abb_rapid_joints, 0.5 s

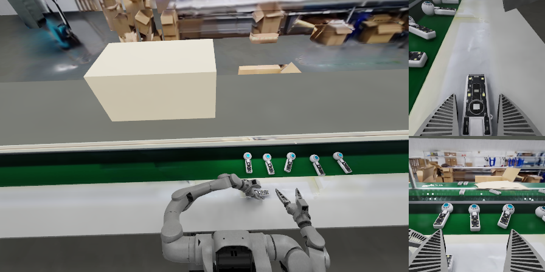R joints -137 -3 48 -150 36 -23 20, 344 -429 160, 93 -1 -36, -1 -100 0, 119. L joints 22 13 73 -98 -35 53 -21, 380 -300 26, 2 -71 -70, -100 -2 0, 78. Camera -82 78 1270, 63 1 -78, -2 -100 -3
T_ROB_R: MoveAbsJ [-136.6,-2.6,47.6,-150.5,36.1,-22.8,20.1], vmax, fine, tool0;
T_ROB_R: g_MoveTo 119.2;
T_ROB_L: MoveAbsJ [21.7,12.9,73.2,-98.4,-34.9,52.8,-21.5], vmax, fine, tool0;
T_ROB_L: g_MoveTo 77.5;

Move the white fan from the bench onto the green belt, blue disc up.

T_ROB_L: MoveAbsJ [21.6,12.8,73.1,-98.6,-35.0,53.2,-21.4], vmax, fine, tool0;
T_ROB_L: g_MoveTo 54.7;
